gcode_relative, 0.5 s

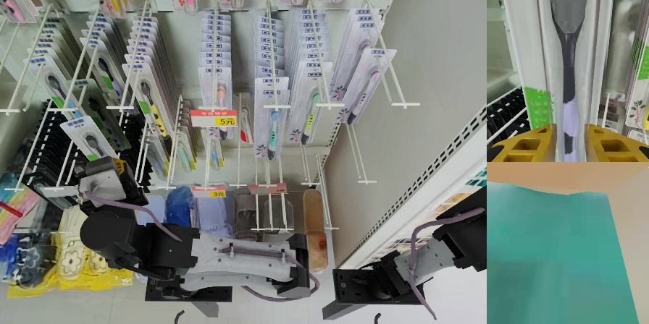R 270 -508 789, 83 -1 -56, -3 -100 -2, 94. L 156 349 811, 94 35 -1, 35 -94 0, 18. Camera -151 80 1371, 49 2 -87, 1 -100 -2

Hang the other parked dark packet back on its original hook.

T1 G91 G1 X0.0 Y0.0 Z0.0 A0.0 B0.0 C0.0 S94.0
T2 G91 G1 X9.7 Y9.1 Z8.8 A0.1 B0.0 C-5.8 S0.0
